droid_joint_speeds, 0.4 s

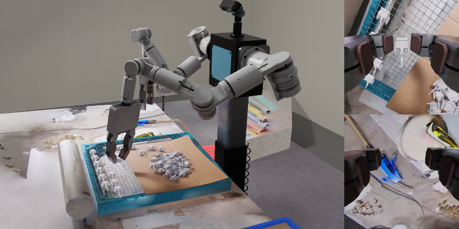R joints 154 -108 -63 -99 121 -142 -11, 364 -435 163, 2 0 -100, 65 76 2, 101. L joints -154 -95 145 -61 -44 94 9, 679 157 124, 17 -11 -98, -87 -47 -10, 35. Camera 983 1742 928, -32 -88 -34, -94 34 0

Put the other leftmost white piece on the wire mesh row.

[0.00, 0.00, 0.00, 0.00, 0.00, 0.00, 0.00, 0.00, 0.07, -0.12, 0.01, 0.23, 0.08, -0.33, 1.23, 0.66]
